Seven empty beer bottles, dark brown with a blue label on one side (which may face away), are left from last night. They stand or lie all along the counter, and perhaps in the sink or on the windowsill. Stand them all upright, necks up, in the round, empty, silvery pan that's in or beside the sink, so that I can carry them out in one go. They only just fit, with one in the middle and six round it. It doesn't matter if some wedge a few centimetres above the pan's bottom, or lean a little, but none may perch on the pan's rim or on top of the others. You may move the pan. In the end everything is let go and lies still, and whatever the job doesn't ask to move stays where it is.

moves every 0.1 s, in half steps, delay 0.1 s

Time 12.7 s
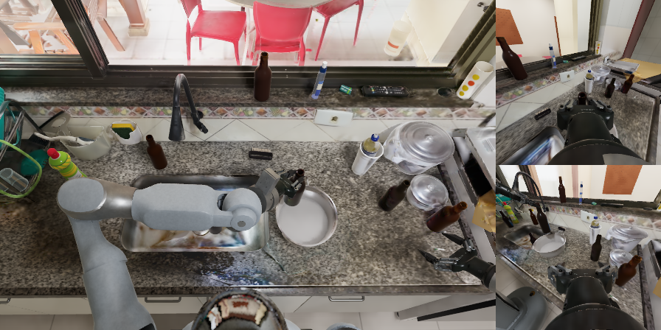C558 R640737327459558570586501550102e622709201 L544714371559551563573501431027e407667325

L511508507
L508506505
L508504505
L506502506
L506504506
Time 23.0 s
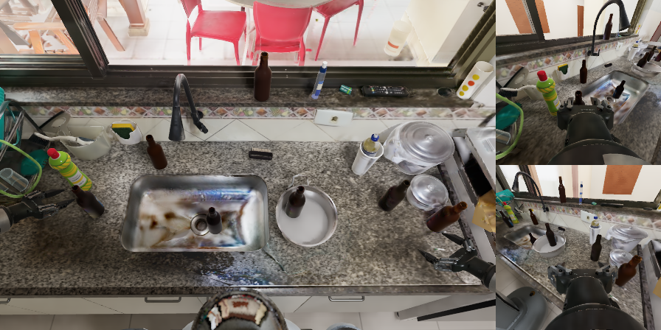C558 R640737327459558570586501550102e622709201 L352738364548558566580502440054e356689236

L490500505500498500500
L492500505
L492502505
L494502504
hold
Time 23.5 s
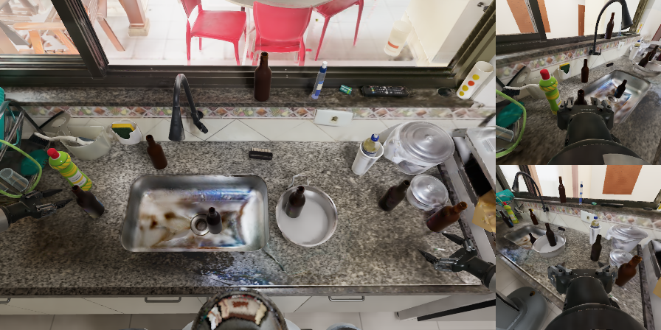C558 R640737327459558570586501550102e622709201 L350739364547558566581502441054e356688237

hold
L502496502
L502496502
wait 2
L513514519
L527530538
L533536538498500500492
L528530530498500500492
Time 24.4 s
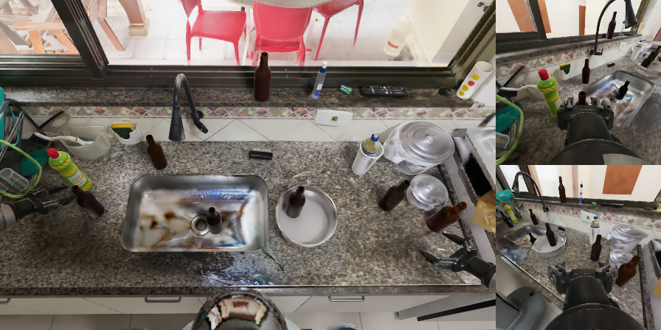C558 R640737327459558570586501550102e622709201 L354743370547557567581502441053e356688240

L513518515498500500460
L506508504498502502460
L500500500500500500462
L498500500500500500475
L498500500500500500475
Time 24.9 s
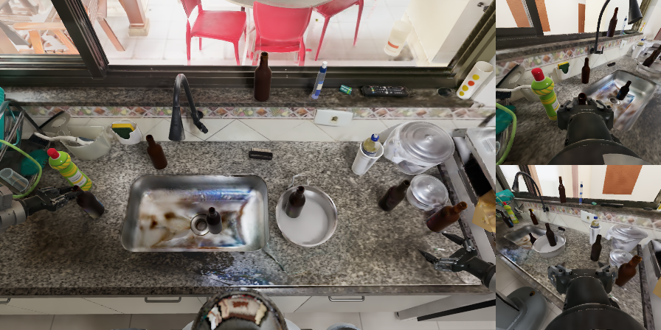C558 R640737327459558570586501550102e622709201 L355745372547558566581501441026e355687243

L500500500500500500475
L504478500
L508454499
L536430500
L562422500504504500490
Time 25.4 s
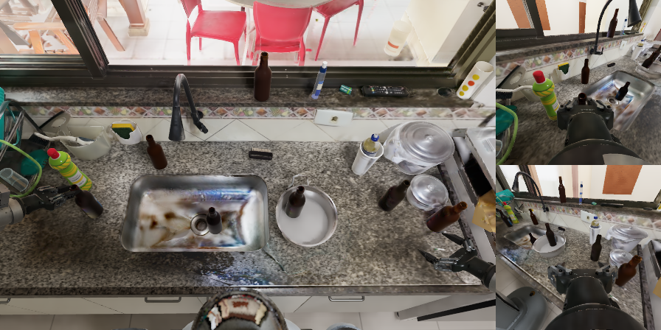C558 R640737327459558570586501550102e622709201 L357739372547559566582500442026e356688241

L580442501504508500490
L582464500504506500490
L576480497
L578482495502506500490
L582486496502506500490
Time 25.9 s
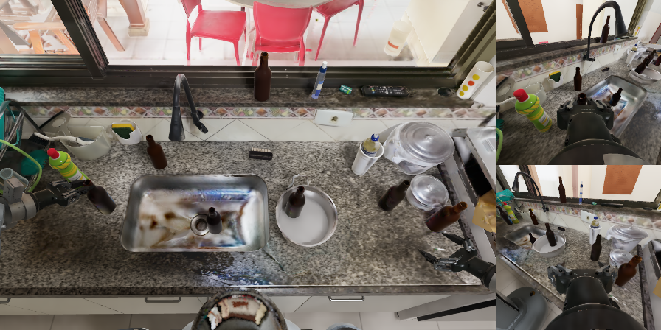C558 R640737327459558570586501550102e622709201 L375732371549559565579501439026e356689236

L580492497502504500490
L580492497502506498490
L582494494502506498490
L578496495
L580494493
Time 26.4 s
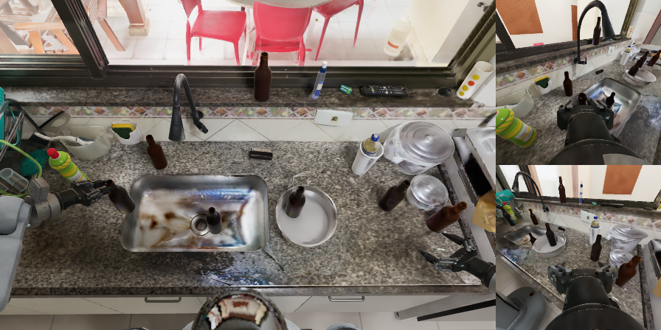C558 R640737327459558570586501550102e622709201 L394731370551558564578501437026e356690234

L580492495502504500490
L580490495502506500490
L578490493
L582488494
L580490495502504498490
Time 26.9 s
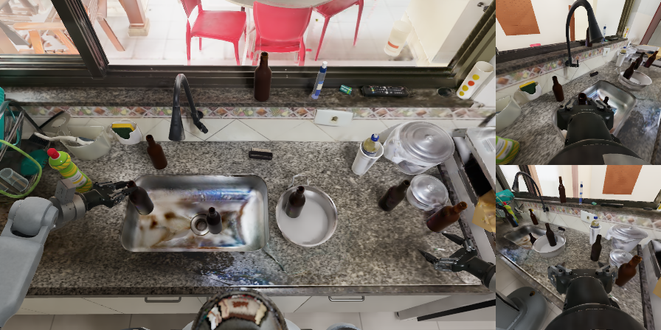C558 R640737327459558570586501550102e622709201 L412730369552558563577501436026e356690234

L582488492
L578488493
L580486493500506500490e497486520
L580486493e496484526
L576486495
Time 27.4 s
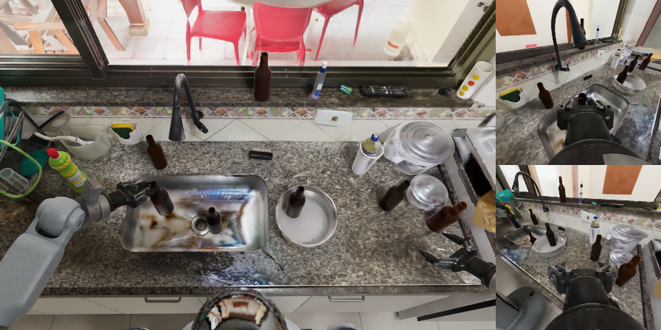C558 R640737327459558570586501550102e622709201 L430728368554557562575500434026e356689238

L578484493
L578484493
L578480493
L576480493
L578480493502504500490
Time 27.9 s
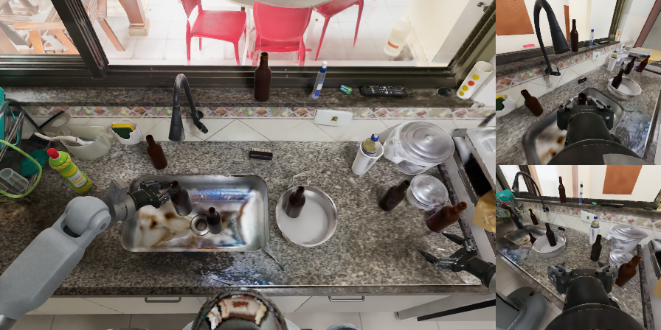C558 R640737327459558570586501550102e622709201 L448726367554558562575500434026e355687247

L578478493
L574478493
L574478493502504500490
L576476493
L574476493502504500490
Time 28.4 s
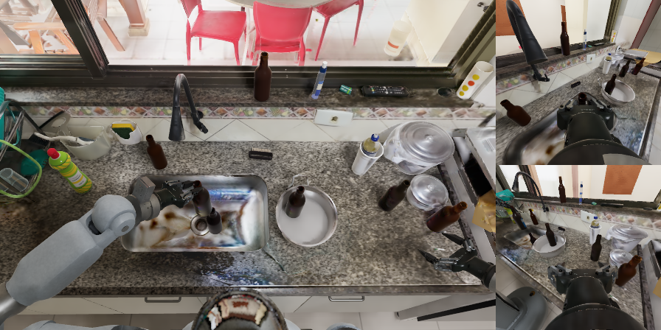C558 R640737327459558570586501550102e622709201 L467722365555558560574499433026e356684260

L574476493504506500490
L572474493
L572472493502504500490
L572472493
L572470495502504500490e529456566
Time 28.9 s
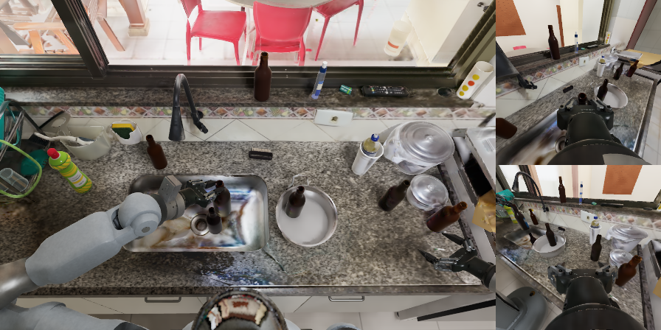C558 R640737327459558570586501550102e622709201 L484718364556558559572500431026e361679277

L572470495e530448562
L568474497502504502490
L566474498
L566472498502504500490
L568466497504504498490e543444547
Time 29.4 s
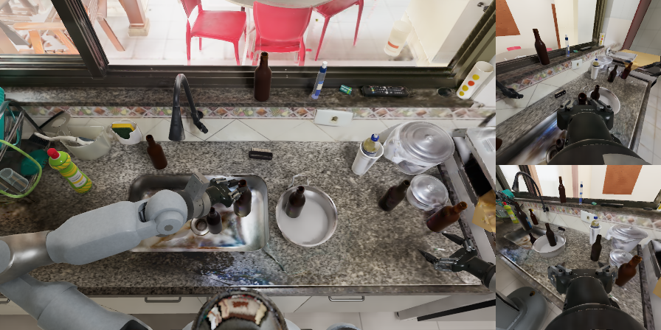C558 R640737327459558570586501550102e622709201 L502713361558558556569500428026e370669293

L568468499502504498490e549436545
L564470500
L564472502502502502490
L568470499502504500490
L570468497502504498490
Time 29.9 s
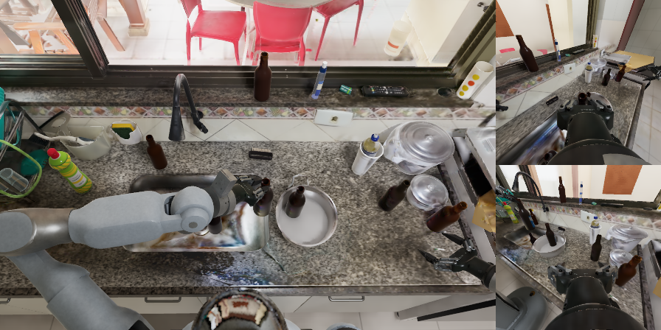C558 R640737327459558570586501550102e622709201 L520707359560559554567500425026e383658304

L568474499502504500490e560448530
L570476499e562446526
L560482502502502500490
L540488503
L530496504502502498490
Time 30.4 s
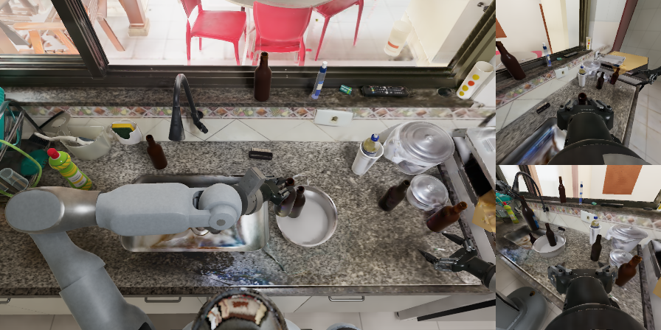C558 R640737327459558570586501550102e622709201 L535704358562559552564501423026e396649312

L526506502
L526512500e525486508
L520510501e522484505
L514504503
L512502503
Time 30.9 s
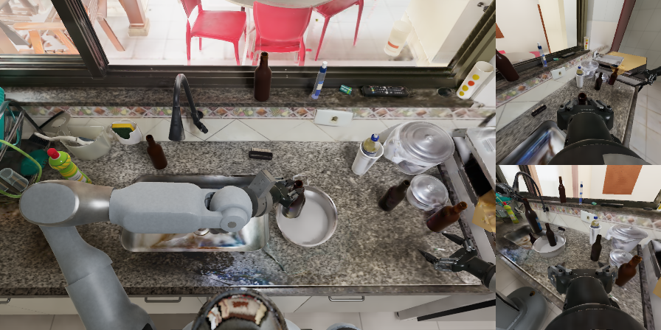C558 R640737327459558570586501550102e622709201 L540707357563558552563501423026e402648315

L510502503500500500490
L508502503
L508502503
L510502501
L510502503
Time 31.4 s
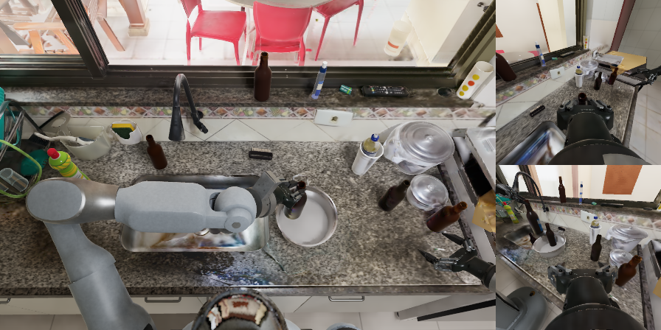C558 R640737327459558570586501550102e622709201 L543708357563559551563500422026e404647316

L504498504
L500496504
L500494504
L500494504
L500494504
L500494504
L500496504
L500496502
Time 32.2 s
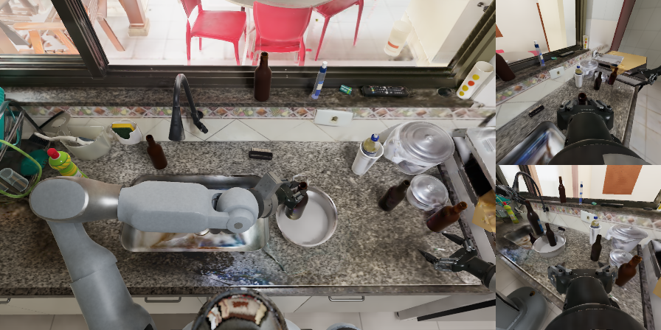C558 R640737327459558570586501550102e622709201 L543709357563559551563500423026e405648317

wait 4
L502512502504502498490
L504524502506502498490
L500560496
L499576492
L497566492
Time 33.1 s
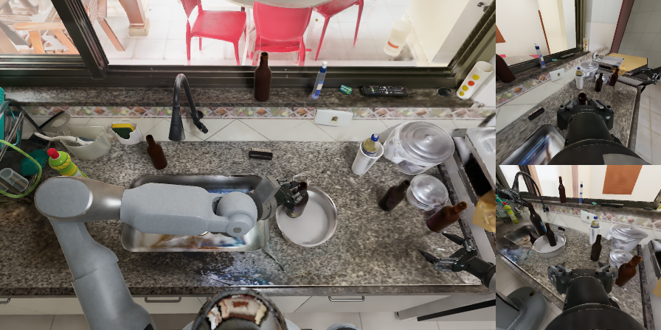C558 R640737327459558570586501550102e622709201 L544715359564555554563502422026e405652319

L499566492
L502572496
L497584492
L497562492
L500548494
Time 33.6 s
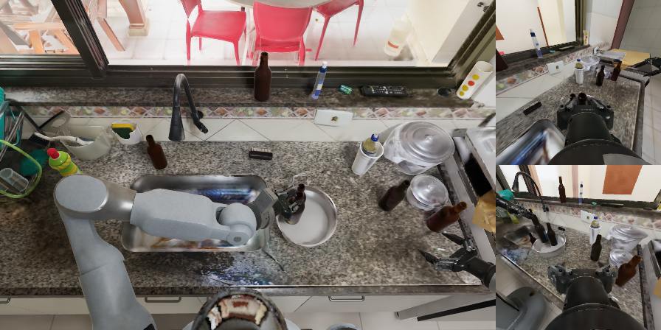C558 R640737327459558570586501550102e622709201 L544731359564556553563502422026e408658323

L502544494
L502544494
L502536496
L500528498
L500524498
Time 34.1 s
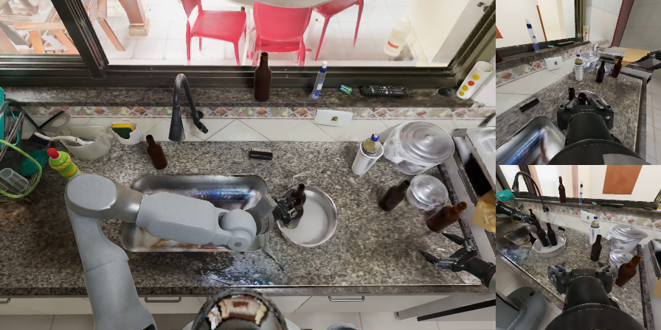C558 R640737327459558570586501550102e622709201 L544738358564556553563502422026e409662325

L500522498
L500520498e500516504
L500518498
L500516498
L500514498
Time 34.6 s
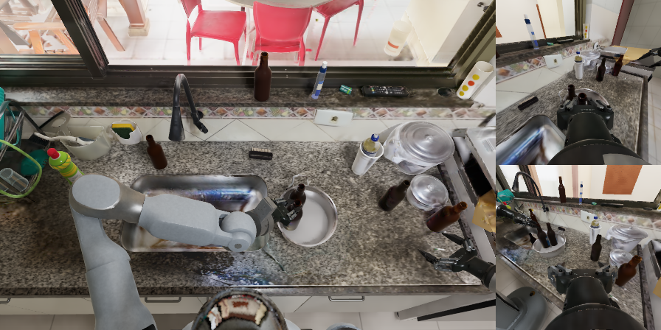C558 R640737327459558570586501550102e622709201 L544741358564556553563502422026e410665326

L500514498
L500512496
L500508496
L500506496
L502506496
L502506496
L500506498
